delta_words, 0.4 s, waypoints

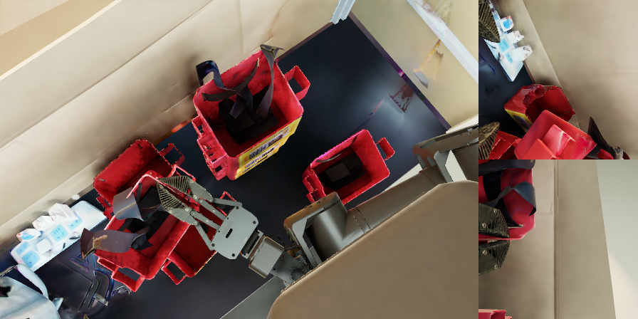R -125 652 78, -83 -9 55, 55 -3 84, 3. L -309 732 -128, -4 57 82, 100 0 5, 95. Camera 992, 0 98 18, 100 0 0

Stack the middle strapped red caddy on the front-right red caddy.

R right 141 up 3 near 16 tipnear 6 ccw 18 tipright 5 close 3 L right 0 tipaway 0
